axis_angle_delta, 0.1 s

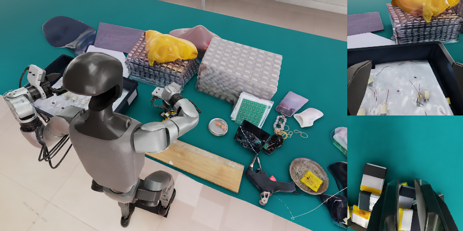R 311 -71 17, 6 23 -97, 97 -23 1, 14. L 157 283 260, 91 -32 -26, -33 -94 1, 82. Camera -222 -275 823, 52 17 -84, 31 -95 0

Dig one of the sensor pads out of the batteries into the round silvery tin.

right position: -0.1 -3.2 0.2; rotation: 0.77 0.62 0.13 1.2; gripper: 1.4
